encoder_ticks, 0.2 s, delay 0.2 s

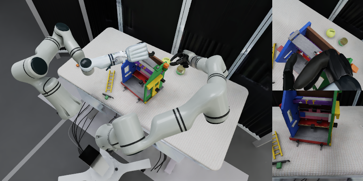R joints 62 -53 31 -64 -10 -35 -8, 484 -133 295, -42 86 -29, 89 32 -31, 30, tips -17 96 111, -32 122 134, -29 87 77, -41 86 60, -60 81 54. L joints -63 -85 -35 -126 29 73 -226, 447 20 305, 59 11 -80, 48 -85 23, 95, tips 24 71 132, 41 154 140, 36 84 80, 48 85 63, 64 81 53. Camera -136 -338 976, 46 31 -83, 57 -82 0
2751,1449,2402,1317,1931,1652,1962,30,-17,96,111,-32,122,134,-29,87,77,-41,86,60,-60,81,54,1326,1079,1650,619,2378,2875,-527,95,24,71,132,41,154,140,36,84,80,48,85,63,64,81,53

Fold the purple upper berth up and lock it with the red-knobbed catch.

2792,1365,2483,1403,1903,1605,1800,37,-17,96,111,-32,121,134,-29,87,77,-41,86,60,-60,81,54,1379,1068,1795,653,2611,2841,-469,102,24,72,132,41,154,140,36,84,80,48,85,63,64,81,53
